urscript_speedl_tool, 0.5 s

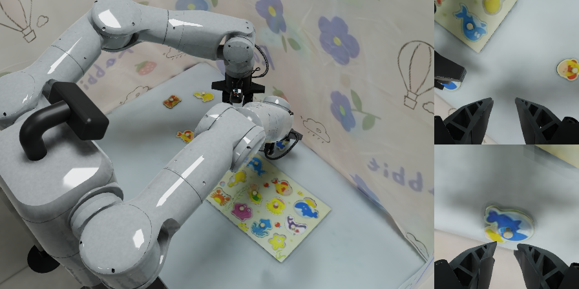R 193 1072 880, 21 85 48, -91 -1 41, 26. L 57 983 900, 0 100 -1, -99 0 12, 26. Camera 1112, 0 79 62, 100 0 0

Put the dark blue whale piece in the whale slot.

speedl(in_tool([0.021, 0.001, 0.033, -0.01, 0.00, -0.01]), a=5) # right
rq_move(191) # right
speedl(in_tool([0.000, 0.000, 0.000, 0.00, 0.00, 0.00]), a=5) # left
rq_move(168) # left
